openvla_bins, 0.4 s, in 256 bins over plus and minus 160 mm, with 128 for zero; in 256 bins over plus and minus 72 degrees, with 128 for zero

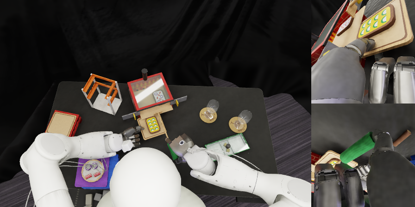R 92 216 1064, -1 33 94, 33 89 -31, 80, tips -60 -53 202, -59 -148 199, -28 -76 99, -8 -78 93, 10 -84 81. L -63 127 1181, 89 -38 27, -4 51 86, 4, tips -38 93 193, -37 104 193, -19 77 101, 2 79 94, 20 86 84. Camera 1165, -1 -46 -89

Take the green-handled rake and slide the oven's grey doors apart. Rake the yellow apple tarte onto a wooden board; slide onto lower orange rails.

157 121 122 128 128 128 98 128 128 128 128 128 128 128 128 128 128 128 128 128 128 128 128 128 128 128 128 128 0 128 128 128 128 128 128 128 128 128 128 128 128 128 128 128
